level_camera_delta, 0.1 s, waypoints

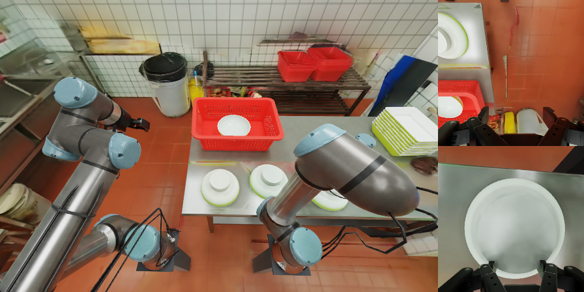R 607 851 462, 0 100 0, -100 0 -7, 65. L -344 501 494, 0 88 47, -100 -1 2, 88. Camera 932, 0 78 63, 100 1 0

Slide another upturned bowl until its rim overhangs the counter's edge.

R503499452499498500501
